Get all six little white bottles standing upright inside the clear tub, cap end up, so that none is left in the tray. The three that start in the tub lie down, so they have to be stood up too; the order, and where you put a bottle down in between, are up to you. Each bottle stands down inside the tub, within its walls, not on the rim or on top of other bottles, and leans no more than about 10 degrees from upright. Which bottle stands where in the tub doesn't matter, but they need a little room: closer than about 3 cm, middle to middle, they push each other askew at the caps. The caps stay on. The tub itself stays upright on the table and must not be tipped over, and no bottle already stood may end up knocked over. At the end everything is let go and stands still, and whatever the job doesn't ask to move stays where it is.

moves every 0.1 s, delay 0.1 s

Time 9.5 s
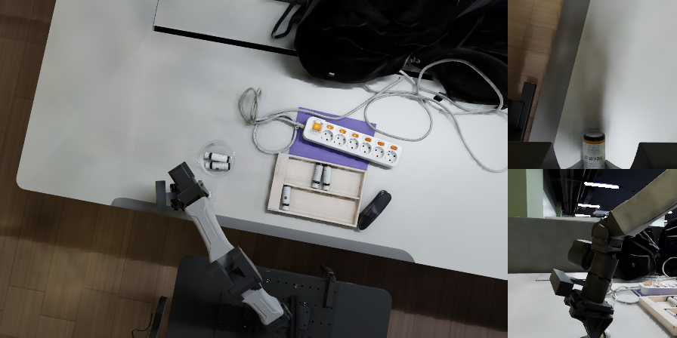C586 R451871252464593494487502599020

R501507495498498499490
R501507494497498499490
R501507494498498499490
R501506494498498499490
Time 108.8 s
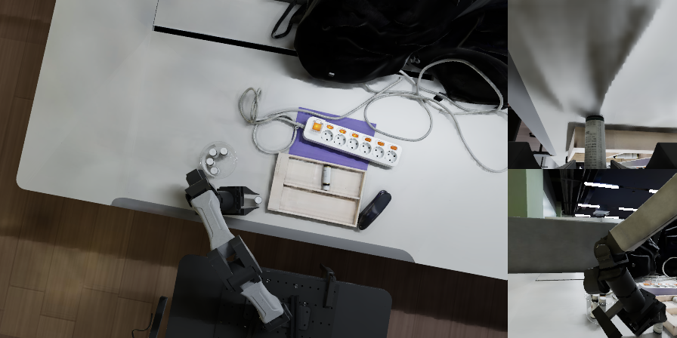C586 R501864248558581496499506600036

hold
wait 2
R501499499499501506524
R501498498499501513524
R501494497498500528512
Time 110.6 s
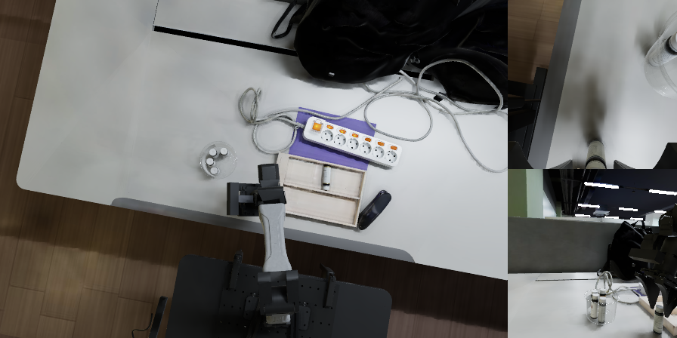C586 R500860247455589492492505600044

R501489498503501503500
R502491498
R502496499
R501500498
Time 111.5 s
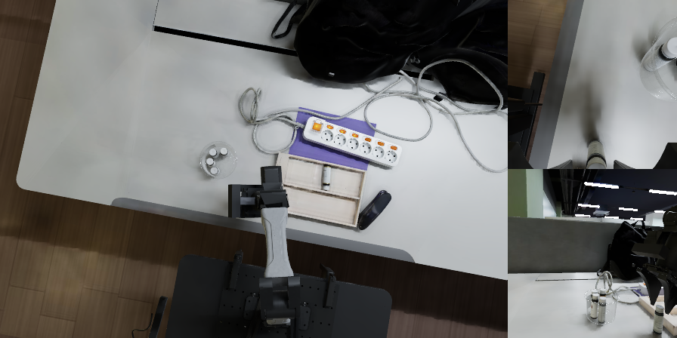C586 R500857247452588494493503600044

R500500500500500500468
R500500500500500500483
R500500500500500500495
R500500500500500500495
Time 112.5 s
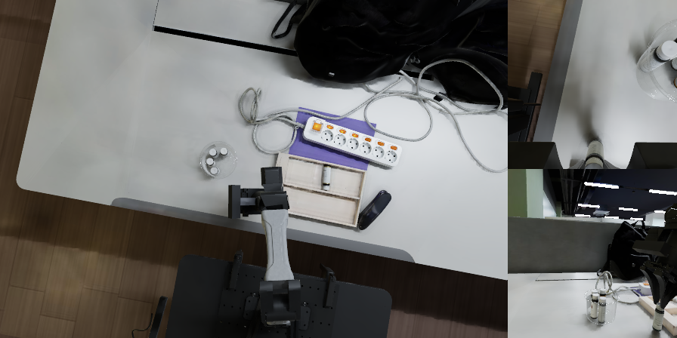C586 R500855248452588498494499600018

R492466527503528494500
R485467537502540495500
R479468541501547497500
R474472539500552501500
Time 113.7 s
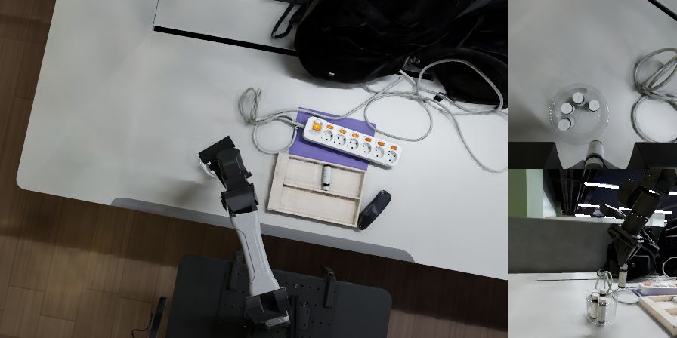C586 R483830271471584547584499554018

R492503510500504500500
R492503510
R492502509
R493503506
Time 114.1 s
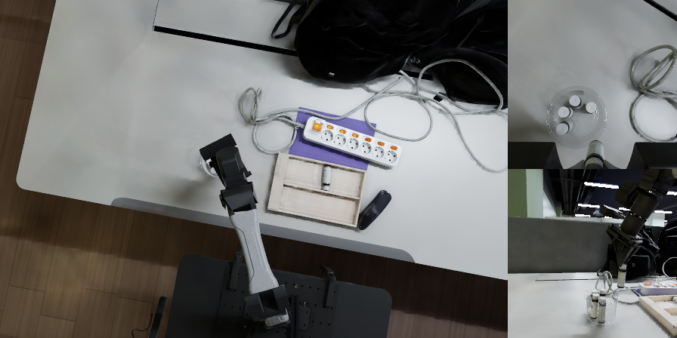C586 R482831272473584547586499552018

R496501504
R498500503
hold
hold
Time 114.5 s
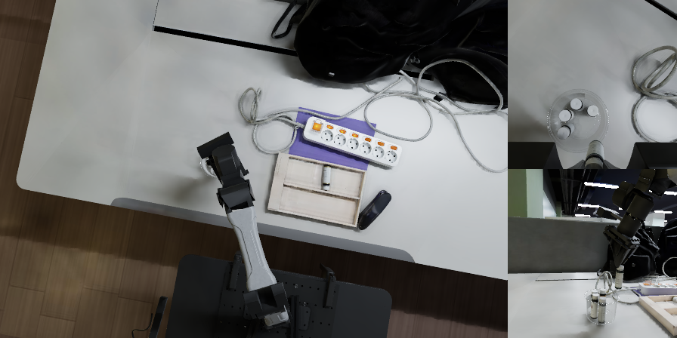C586 R481831273473584548586499551018

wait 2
R497503505501501502500
R494505510502502504500
R493517514500503504500
R493530515497503504500
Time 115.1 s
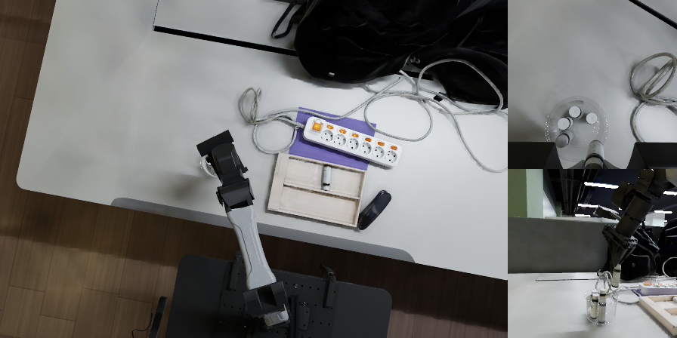C586 R480831276472582551587499550018

R495543511493502502500
R497549506491502500500
R499545502491501499500
R500540501493501499500
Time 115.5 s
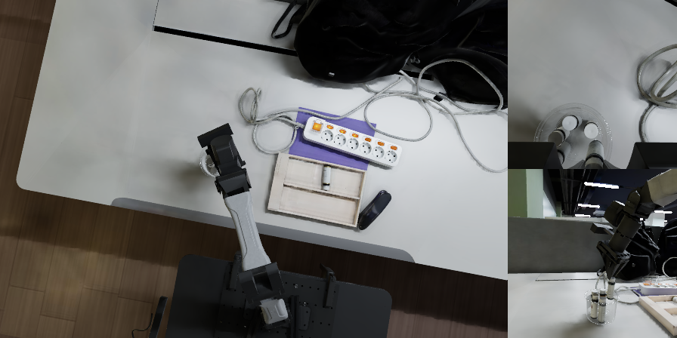C586 R478845280474585546588502547018

R501530501495500499500
R501524500496500499500
R502517498496500500500
R502512498
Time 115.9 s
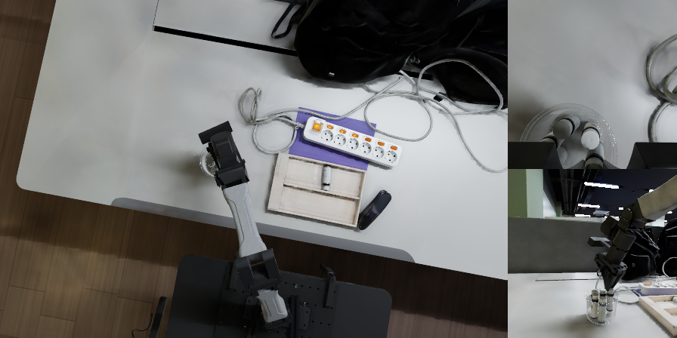C586 R478855281475587542588503547018

R502507498
R502504498
R502504497
R502504497
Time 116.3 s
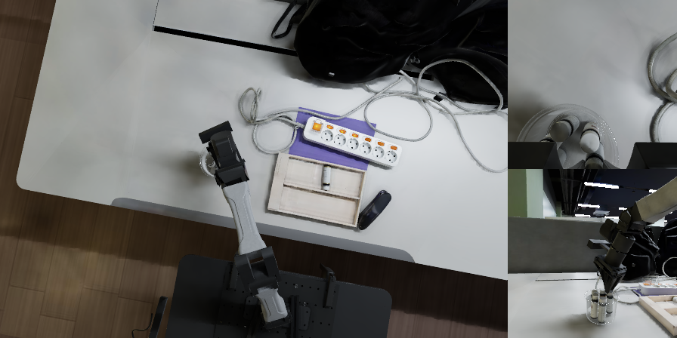C586 R477856282475587542588503547018

R502504497
R501504497
R500504497
R500504497
R500504497
R501504497
R501504497
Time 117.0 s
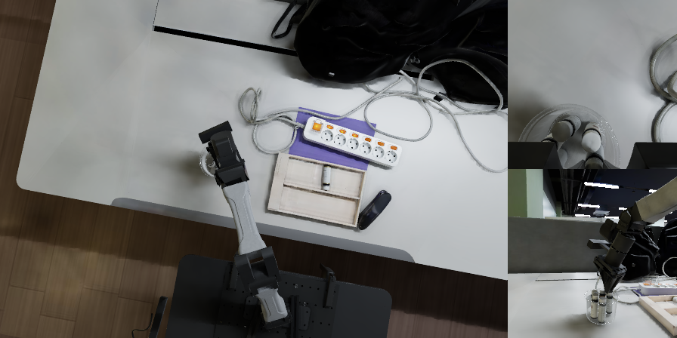C586 R477856281474587541588504547018

R501504497
R501503498
R501503498
R501503498
R501503498
R501503498
R501503498
R501503498
R501503498
R501502498
R501502498
R501502498499500499519
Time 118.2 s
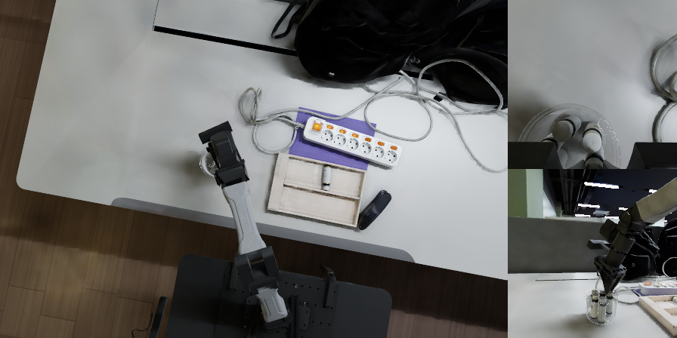C586 R477856281474587541588504547018

R501502498499500499519
R501500500500500499511
R500495503
R500494504
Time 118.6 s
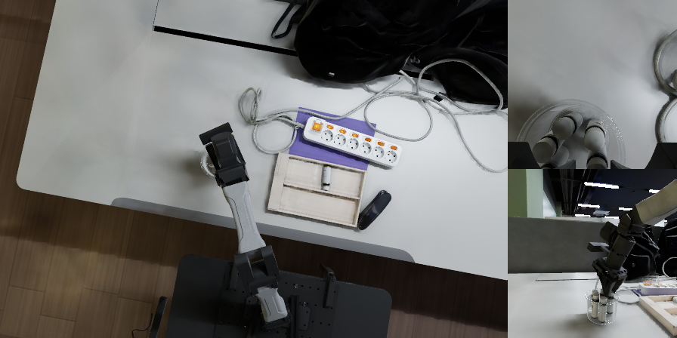C586 R477858280474588539588505547036

R500494504
R500494503
R500494503
R499490504
R499485505503500501500
R498468508508500502500
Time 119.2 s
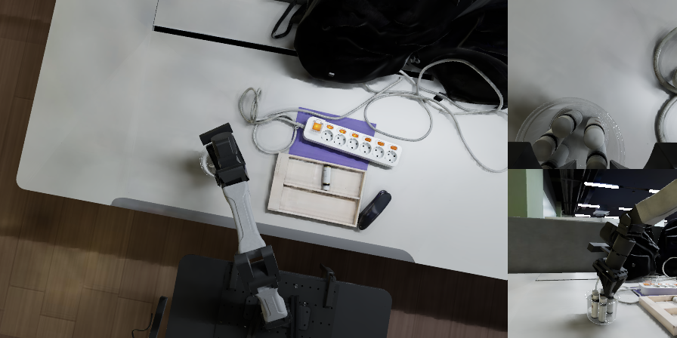C586 R478858279475589538588504547036

R497453509512500504500
R508441509515502504510
R518432509517504505510
R542449506516508504505
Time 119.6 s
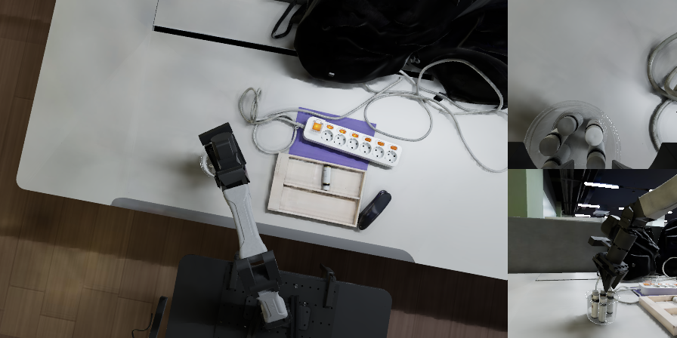C586 R478848281473584546588502547047

R564474502511512503500
R579498494506514501500
R581509488504514501500
R576508481505513501500
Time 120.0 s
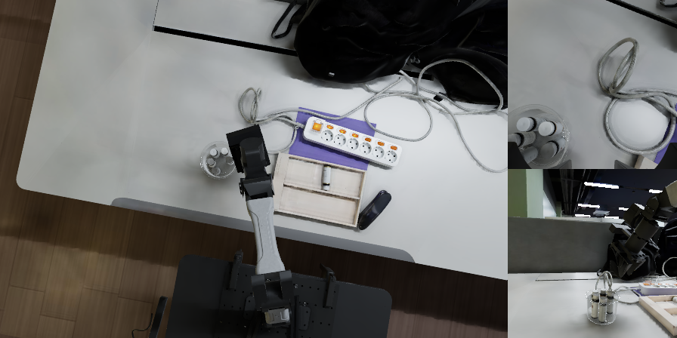C586 R502846282481579558595500531046

R572502478507512501500
R568499474508512500500
R567500470508512500500
R564504463507512499500
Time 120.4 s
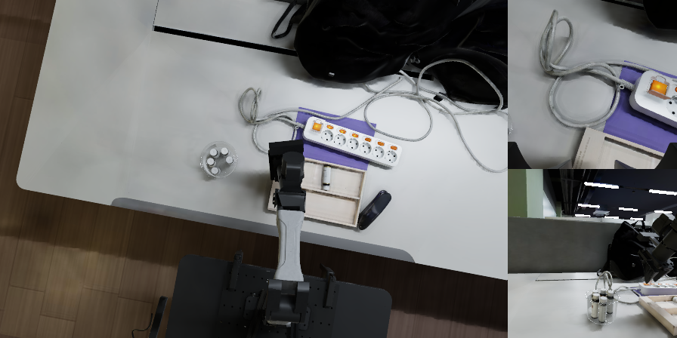C586 R524850276491577564599499515046

R562507458506512499500
R556507455506512499500
R551507454507511498500
R536503463506508498500
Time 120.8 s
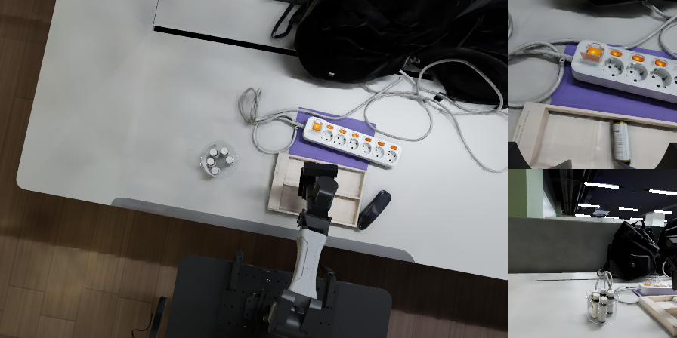C586 R546855263504574568600497497046

R524500471505505499500
R510495486504501499500
R503492494504499499500
R500491499504498499500
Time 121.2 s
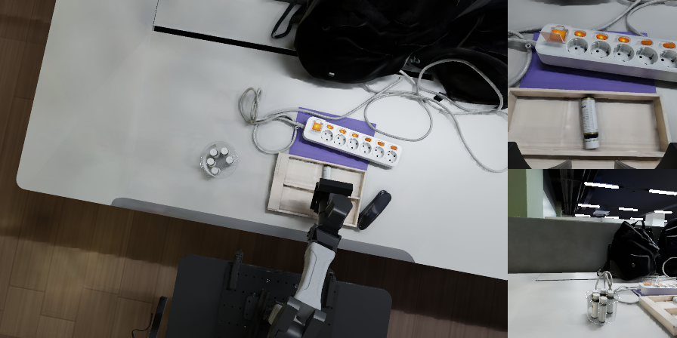C586 R555858254510573568599497489046

R499491499504498499500
R499491499504498499500
R500491499504498499500
R500493500503499499500
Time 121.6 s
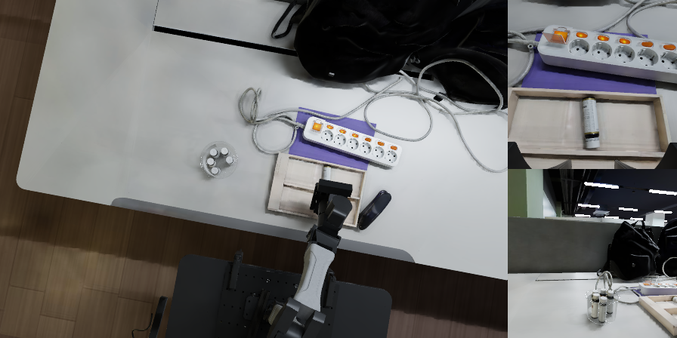C586 R554856254510571570599497490046

R501497500
hold
hold
hold
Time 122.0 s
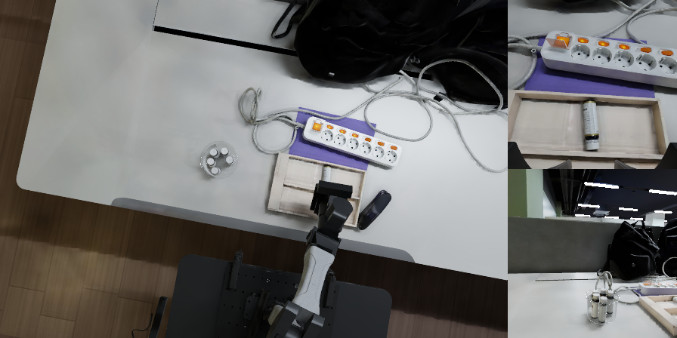C586 R554856254509570571599496490046

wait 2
R501502507502499500500
R503505513504498500500
R503516525507495500500
R503530533508493501500
R499544527504493503500
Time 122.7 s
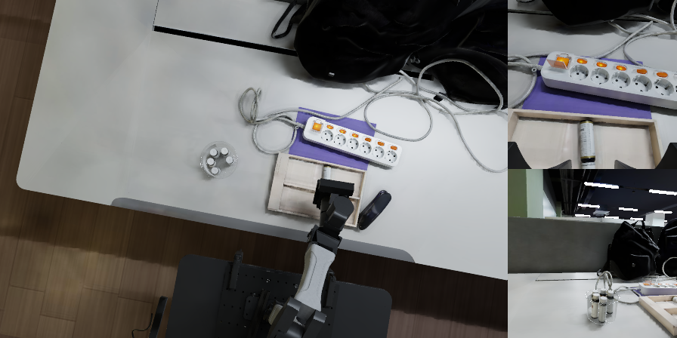C586 R557854262510561579599494492046

R496548518500493504500
R496543509498495504500
R496537504497497504500
R497528501496498503500
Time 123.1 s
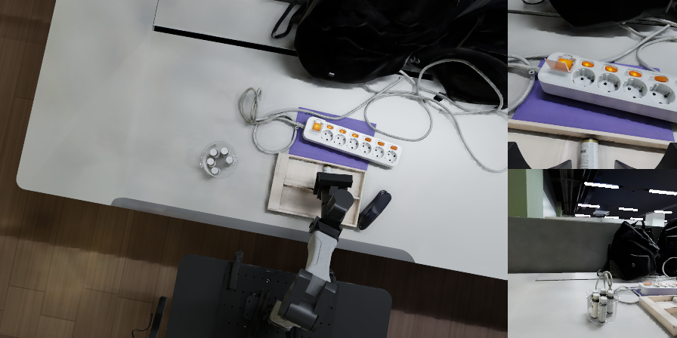C586 R557866269504557582600496498046

R497523499496499502500
R498517499497499502500
R499514500
R498513499497500502500
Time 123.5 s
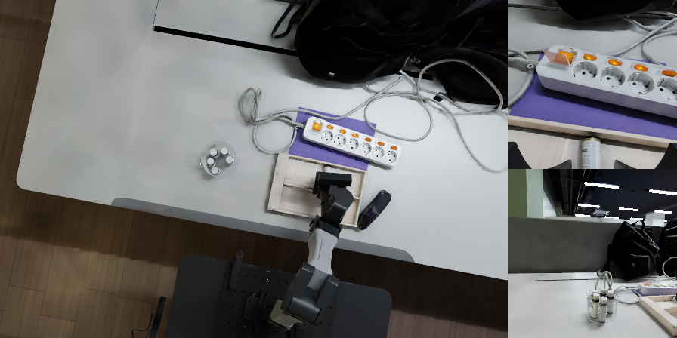C586 R557868269503557582600497499046

R499513499
R499512499
R499512499
R499509500
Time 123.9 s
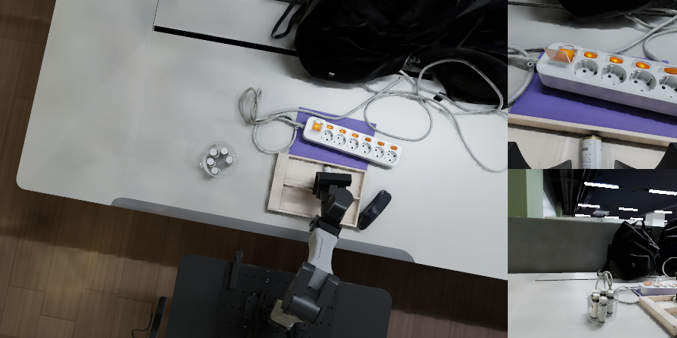C586 R556870268502559581600497499046

R500504501
R501500502
R501499502
R501498502
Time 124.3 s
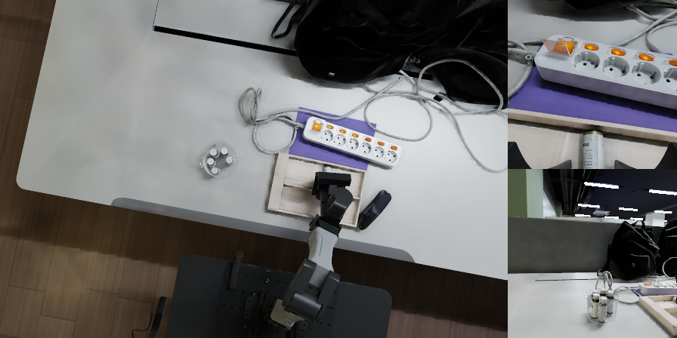C586 R556872268502560580600498499046

R501498503
R501498503
R501498502
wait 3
R500499501500500500466
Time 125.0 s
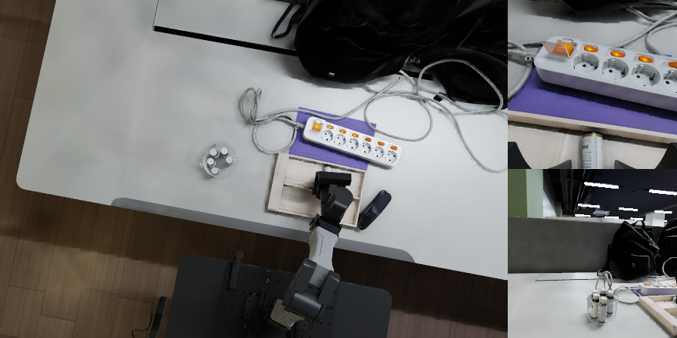C586 R556871269502559580600498499046

R500500500500500500466
R500500500500500500481
R500500500500500500493
R500500500500500500493
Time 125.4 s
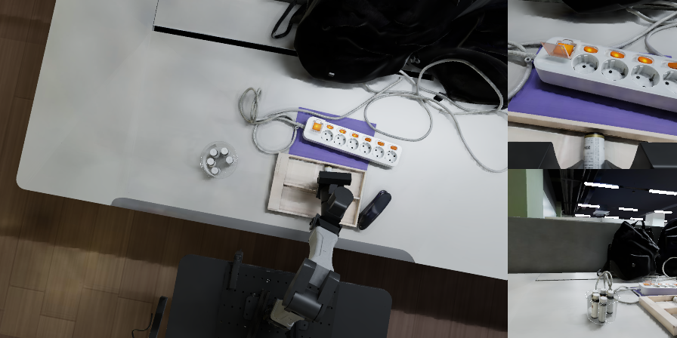C586 R556871269502559580600498499020

R500500500500500500493
R500496500501500499490
R500491501
R501474502504500498490
R501457503507500496490
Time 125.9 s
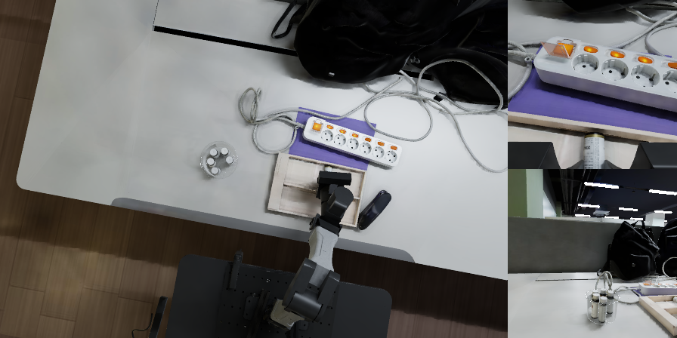C586 R556871269502560580600498499020

R496441504508498493490
R490430507508497490490
R471445507498491486490
R452460510488484482490
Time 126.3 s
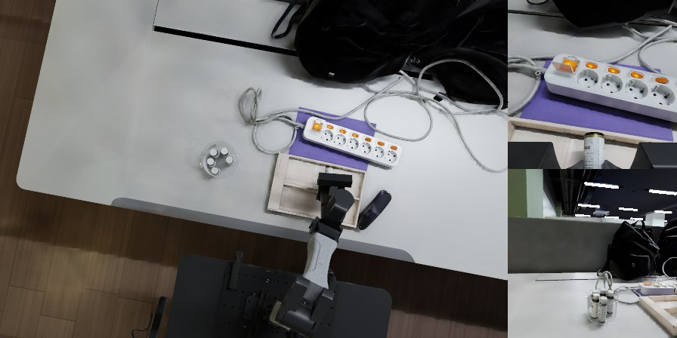C586 R553857268503560580600494501020

R440472504480478476490
R441475498477475472490
R450473490478473469490
R458472489480472467490
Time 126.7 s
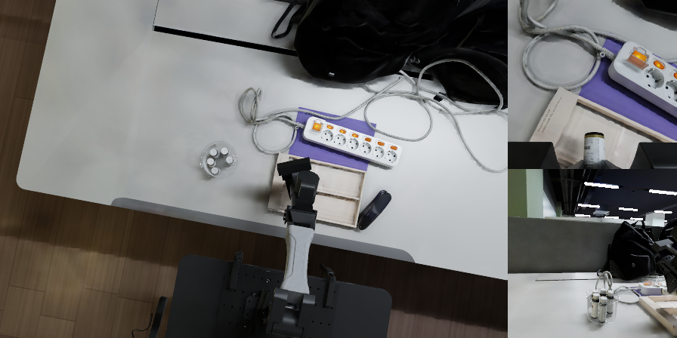C586 R529854264496584555592481535020

R466484486479471468490
R470498485477471469490
R475510484474471469490
R477514483473470469490
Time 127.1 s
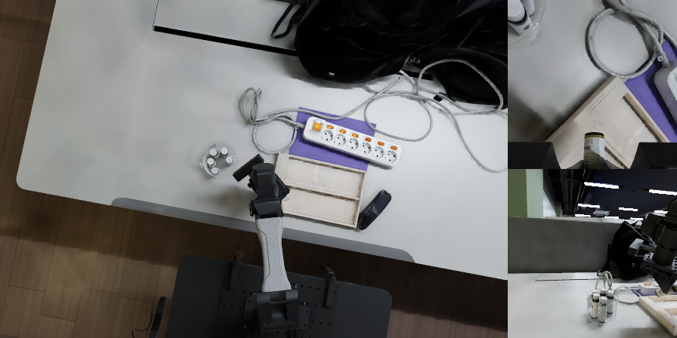C586 R515853255509596528567473569020

R479508486474469470490
R479502489476468471490
R479497493478467472490
R479495494478466472490
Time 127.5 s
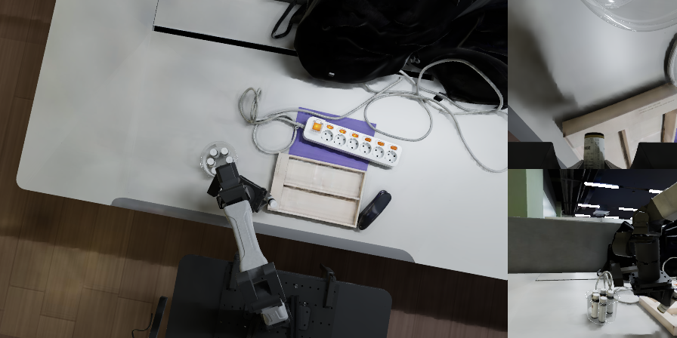C586 R507856248533594504532485594020

R482501498481470476490
R485508502484475479490
R492518505489484486490
R497525506492490490490
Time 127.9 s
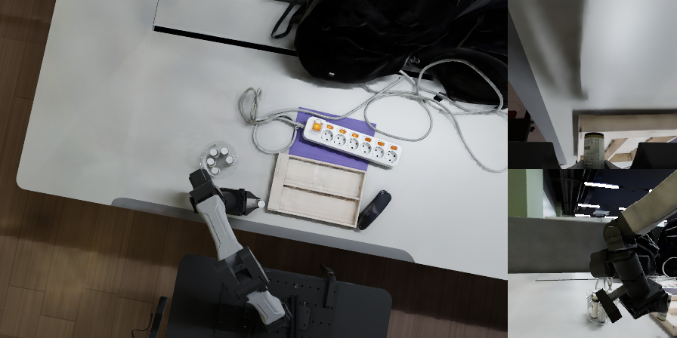C586 R501859246554584496504502600020

R499523505496494494490
R499520505498496497490
R498512504499497498490
R498508503499497499490
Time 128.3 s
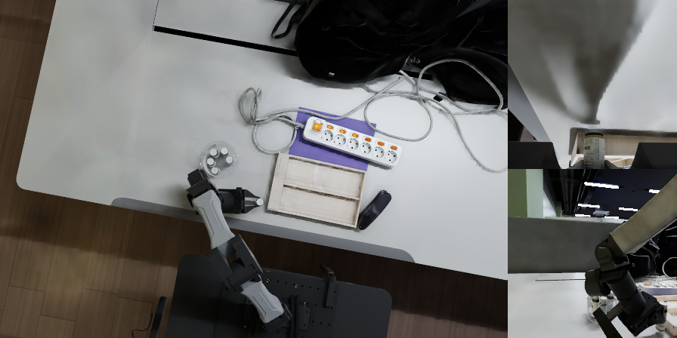C586 R501866246557582494502506600020

R498505503
R497502503
R498501503
R498501503
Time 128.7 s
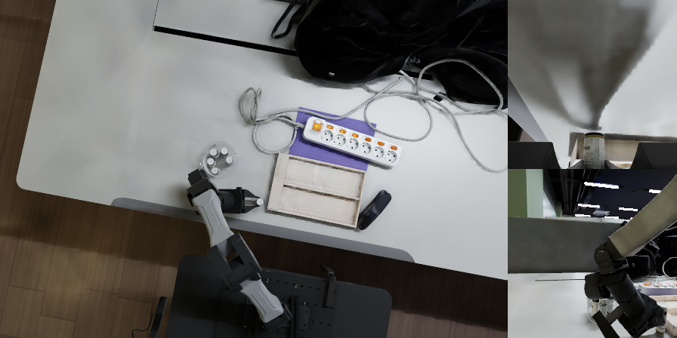C586 R501867247558581494501507600020

R498501503
R498501503
R498501502
R498501501
hold
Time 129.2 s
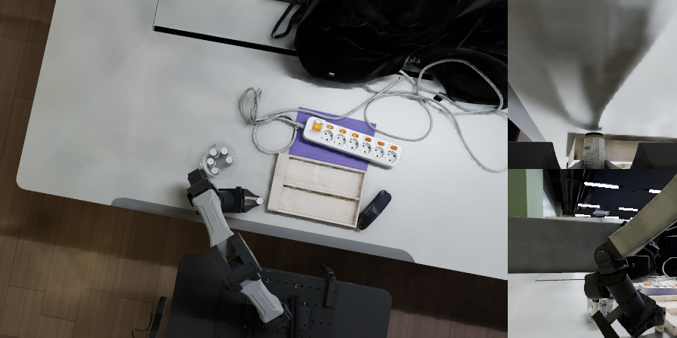C586 R501867247558581495500507600020

hold
hold
hold
R500500500500500500517
